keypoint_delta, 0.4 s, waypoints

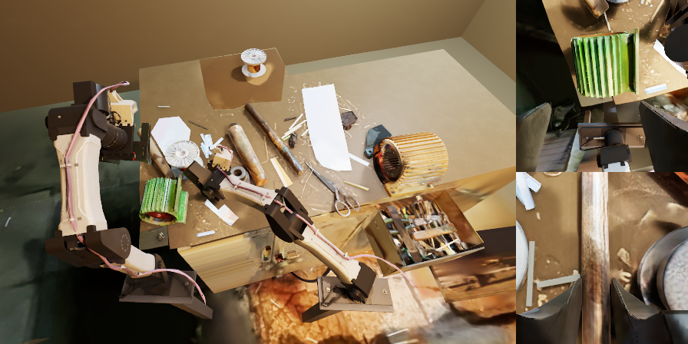R -157 892 554, 8 58 81, 95 20 -23, 27. L -354 609 437, 2 89 45, 100 -1 -3, 87. Camera 1064, 0 84 54, 100 0 0

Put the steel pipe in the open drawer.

R499495499525505494473495507 L500500500500499500500500500
